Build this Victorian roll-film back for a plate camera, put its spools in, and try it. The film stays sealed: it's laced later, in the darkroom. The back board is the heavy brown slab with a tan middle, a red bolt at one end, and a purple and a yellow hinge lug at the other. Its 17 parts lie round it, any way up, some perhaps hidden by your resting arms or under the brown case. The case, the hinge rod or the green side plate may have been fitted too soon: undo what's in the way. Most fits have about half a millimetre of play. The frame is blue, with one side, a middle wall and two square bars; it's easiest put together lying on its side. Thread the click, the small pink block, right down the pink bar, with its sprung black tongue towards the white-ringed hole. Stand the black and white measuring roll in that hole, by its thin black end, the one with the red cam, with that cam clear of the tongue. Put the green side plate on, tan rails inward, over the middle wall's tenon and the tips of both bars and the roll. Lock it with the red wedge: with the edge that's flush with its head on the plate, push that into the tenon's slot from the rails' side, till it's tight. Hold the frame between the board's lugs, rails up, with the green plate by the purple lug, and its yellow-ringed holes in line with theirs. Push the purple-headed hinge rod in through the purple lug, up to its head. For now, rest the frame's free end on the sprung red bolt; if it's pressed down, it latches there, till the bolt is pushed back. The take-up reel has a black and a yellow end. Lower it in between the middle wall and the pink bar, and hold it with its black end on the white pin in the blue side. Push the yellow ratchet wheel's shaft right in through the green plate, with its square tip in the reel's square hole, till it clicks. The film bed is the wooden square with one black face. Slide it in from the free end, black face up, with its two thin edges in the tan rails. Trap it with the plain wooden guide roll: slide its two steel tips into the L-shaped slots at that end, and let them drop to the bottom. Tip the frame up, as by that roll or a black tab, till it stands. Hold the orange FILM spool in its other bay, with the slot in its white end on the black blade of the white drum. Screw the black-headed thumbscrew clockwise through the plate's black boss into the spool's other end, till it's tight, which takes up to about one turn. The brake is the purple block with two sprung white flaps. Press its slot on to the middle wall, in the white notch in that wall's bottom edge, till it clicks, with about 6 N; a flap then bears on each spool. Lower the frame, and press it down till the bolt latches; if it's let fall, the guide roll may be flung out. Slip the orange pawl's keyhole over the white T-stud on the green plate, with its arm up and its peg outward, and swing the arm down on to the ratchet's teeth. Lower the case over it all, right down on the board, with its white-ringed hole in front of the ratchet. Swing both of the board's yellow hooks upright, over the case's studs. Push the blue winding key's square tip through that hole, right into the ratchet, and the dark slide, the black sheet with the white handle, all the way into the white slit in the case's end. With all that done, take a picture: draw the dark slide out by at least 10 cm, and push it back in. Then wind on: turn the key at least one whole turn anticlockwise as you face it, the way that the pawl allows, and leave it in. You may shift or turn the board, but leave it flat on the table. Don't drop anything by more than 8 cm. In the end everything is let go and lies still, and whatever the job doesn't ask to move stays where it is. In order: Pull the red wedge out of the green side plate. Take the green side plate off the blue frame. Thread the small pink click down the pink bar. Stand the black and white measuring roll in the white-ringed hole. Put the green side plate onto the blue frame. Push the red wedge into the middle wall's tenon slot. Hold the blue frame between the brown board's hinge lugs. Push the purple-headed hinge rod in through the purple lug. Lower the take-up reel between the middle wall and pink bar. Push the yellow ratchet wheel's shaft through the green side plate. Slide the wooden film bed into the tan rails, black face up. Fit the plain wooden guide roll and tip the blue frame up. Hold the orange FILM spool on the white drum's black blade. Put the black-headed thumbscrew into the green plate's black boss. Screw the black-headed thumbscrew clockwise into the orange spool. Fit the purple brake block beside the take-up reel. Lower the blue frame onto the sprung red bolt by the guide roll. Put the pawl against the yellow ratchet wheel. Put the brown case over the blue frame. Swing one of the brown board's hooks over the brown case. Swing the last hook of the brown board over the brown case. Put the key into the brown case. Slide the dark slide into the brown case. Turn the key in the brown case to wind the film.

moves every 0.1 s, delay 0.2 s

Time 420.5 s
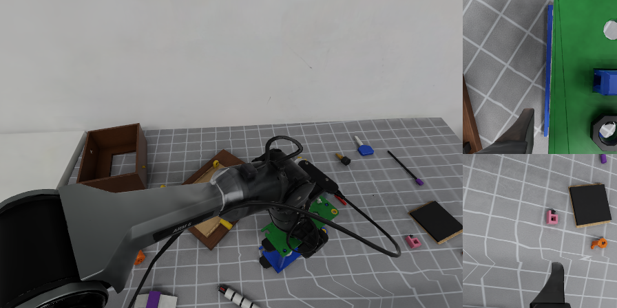C549 R594592287516584552594471519060 L525623309521596516558501419087

L500503500
L500503500
L500502500
hold
L500501500500500500460
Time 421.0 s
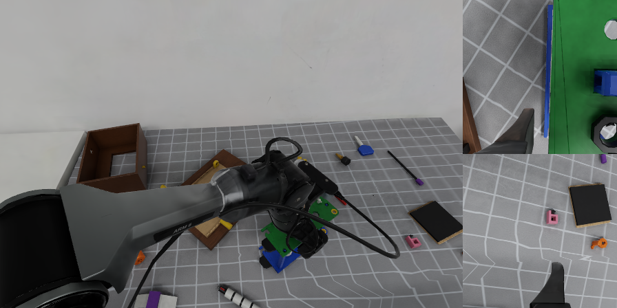C549 R594592287516584552594471519060 L525623309521596516558501419087

L499500500500500500460
L499500500500500500460
L500500500500500500460
L500500500500500500460
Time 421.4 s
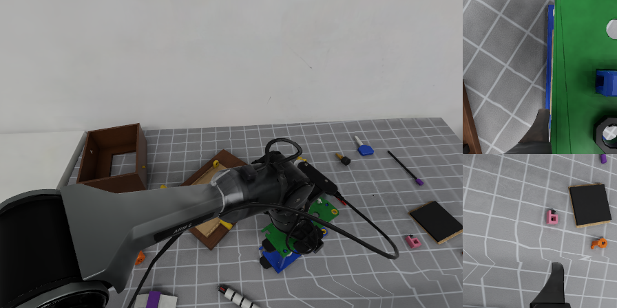C549 R594592287516584552594471519060 L525623309521596517558501419067

L500500500500500500460
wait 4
L499496500
L499492501
L499489501
L499485501
L499485501
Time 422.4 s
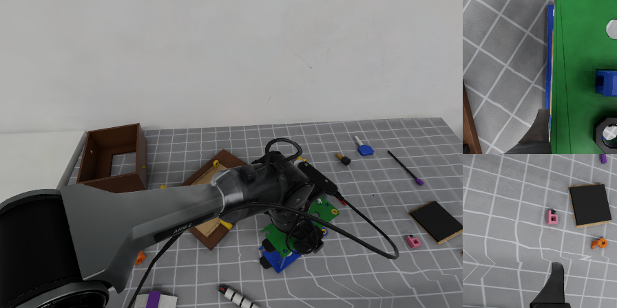C549 R594592287516584552594471519060 L525623309521596517558501419067

L500482501
L500479502
L501476503
L501474503
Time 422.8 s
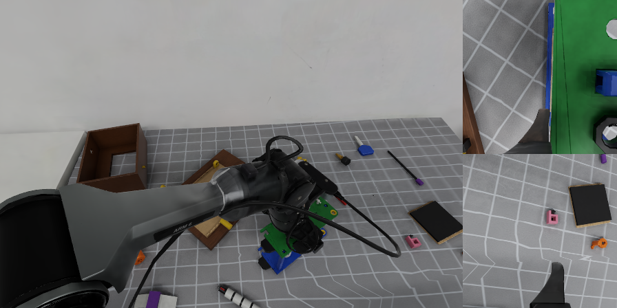C549 R594592287516584552594471519060 L524623309519597515558501419067

L501477503
L502481503502500497490
L502484503502500497490
L502485503502500497490
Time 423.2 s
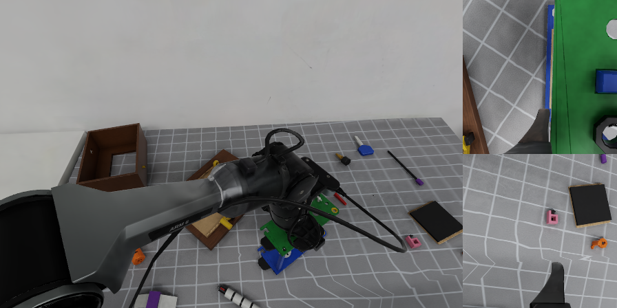C549 R594592287516584552594471519060 L524620309519597515558501419067

L502486503502500497490
L502486504
L502488503
L502491502
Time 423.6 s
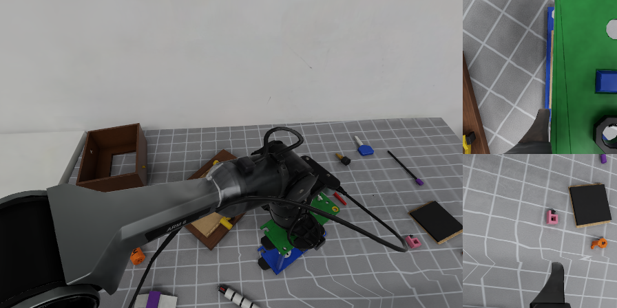C549 R594592287516584552594471519060 L524618309519597515558501419067

L502495502
hold
hold
hold
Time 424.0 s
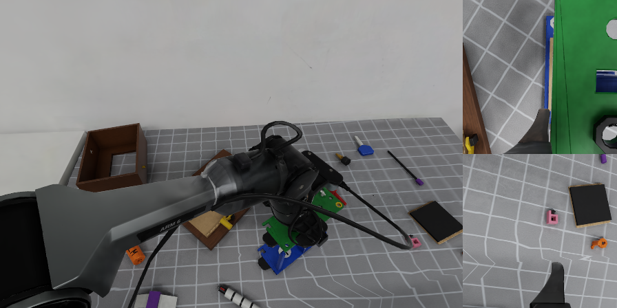C549 R594592287516584552594471519060 L525616309522596517558501418067

hold
R512501508501505497478 L495491506501492499490
R525503517502509494478 L492482512502485498490
R536506522503511490489 L489482515501481498490
R542509521503510487500 L487487516501481499490
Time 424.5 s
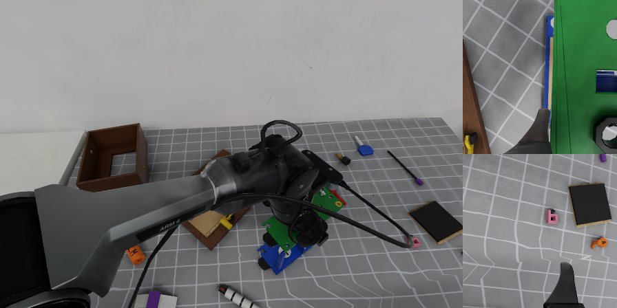C549 R595592288518584551594470516044 L524615309521596517561501420067

R542511518502510487500 L487493514500483500490
R542513516501508487500 L487497512500483501490
R542514515501506487500 L487498512501483501490
R541515514501505487500 L488500512501483500490
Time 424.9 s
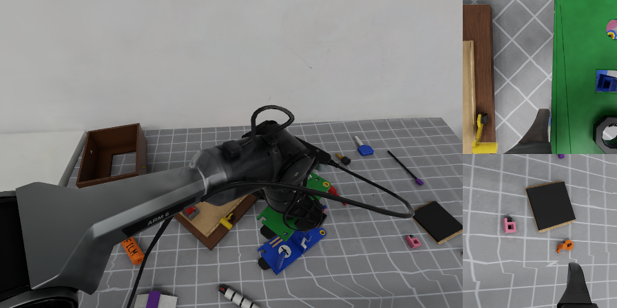C549 R607594295534580550591459504038 L521611313519596521575500434067

R539519513500502488500 L487501514501483500490
R538523512500501489500 L486502514500482500490
R532522510500499491500 L486503512500484501490
R525527508500496494500 L486505513500483501490
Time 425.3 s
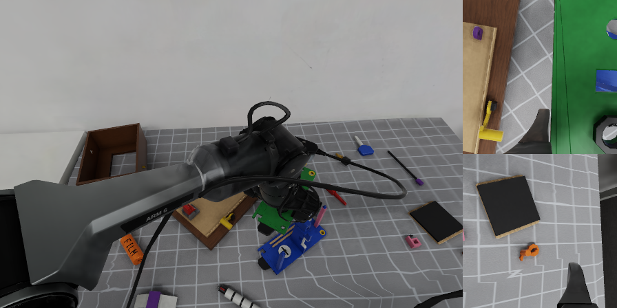C549 R620600299547575547585448498038 L517610317515596525586500449067

R521533507499494496500 L486507514500482501490
R514528505499494498500 L488507513500484501490
R505532504500492502500 L487510513500484502490
R499536503501491505500 L487511514500483502490
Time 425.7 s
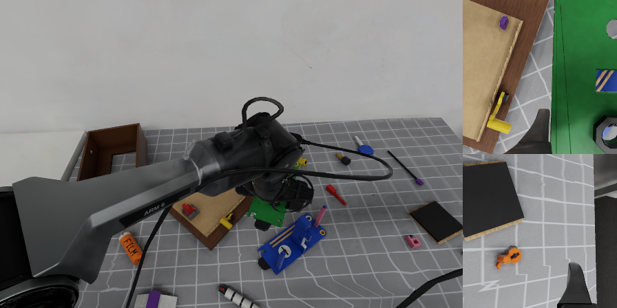C549 R630609302550573547582443501038 L513611320511596527594499466067

R495534502501491506500 L488510512500485502490
R487533500502491509500 L487511513500484502490
R480534499503490511500 L486511514499482502490
R481529498503492511500 L487510513499484502490
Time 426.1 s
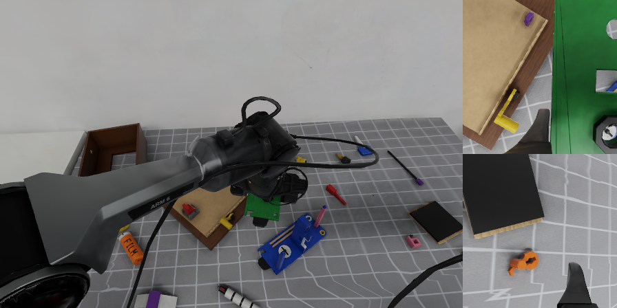C549 R630620303541576551585448508038 L510613323506596528598499483067

R474526498504492514500 L486511514499483502490
R469525498506492517500 L484512515500480502490
R462523497507492520500 L482514517500477502490
R458519497508492521500 L481515517500476502490
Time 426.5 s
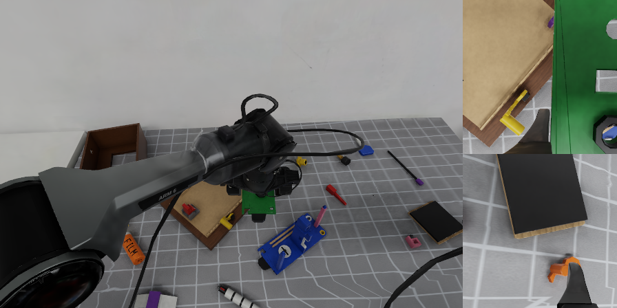C549 R625630303527579556591460513038 L507615327501596527600499501067

R457513498508494521500 L480516518499476502490
R457508498509495522500 L480516518499476502490
R460503499509496521500 L480517517499476503490
R462499499509497520500 L480519517499476503490
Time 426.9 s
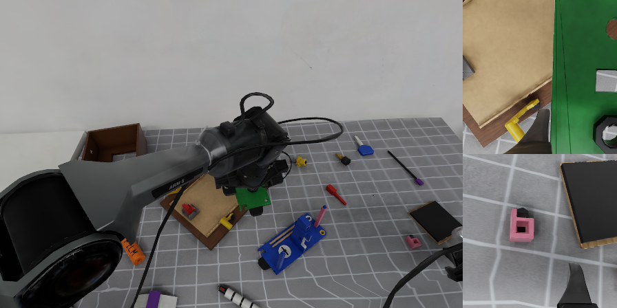C549 R614638303505577563597480517038 L502618331494596526596498527067

R472497499506497513500 L479521517499476503490
R482497499503498507500 L479523517499476503490
R490498498501499503500 L479526517499476503490
R492499498 L479527515499478503490
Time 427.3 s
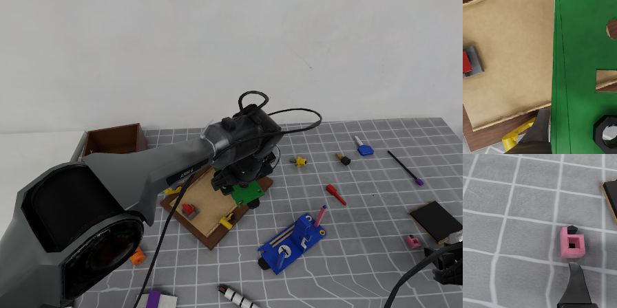C549 R605639303490572569598496518038 L497623337488597523586499552067

R492499498 L483523511499484503490
R492499498 L486520508499488503490
R494499499 L489518506499491503490
R496499499 L490518506500492503490
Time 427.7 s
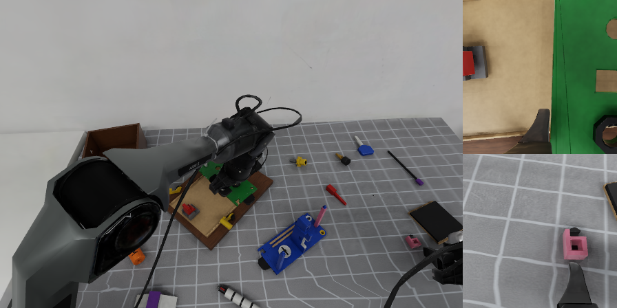C549 R604638303489571569598498518038 L492631341483597518572500569067

L490516505500493503490
L492513504500495502490
L494511503500497502490
L495512503
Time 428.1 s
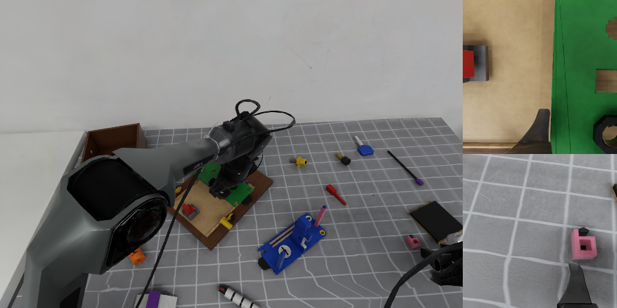C549 R603638303488571569598499519038 L490635342480597516566502575067

L496513502
L496514502
L495513501
L494511500
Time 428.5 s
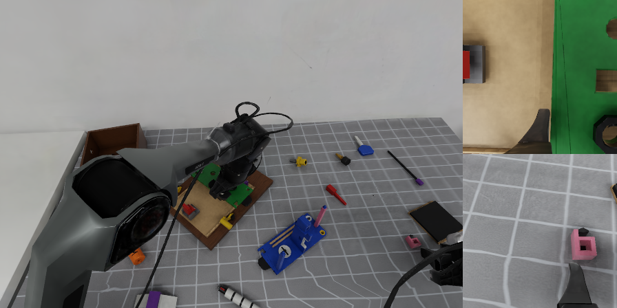C549 R603638303488571569598498519038 L490637342480597515565501576067

L494509499
L493508499
L493508499500500503490
L493508499500500503490
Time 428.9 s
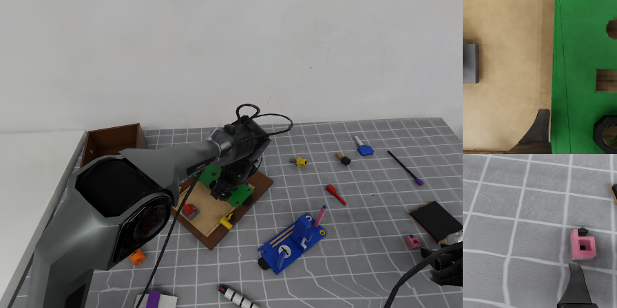C549 R603638303488571569598498518038 L491638343481597516565500576067

L495507499
L497504499
L499501499
L499500500
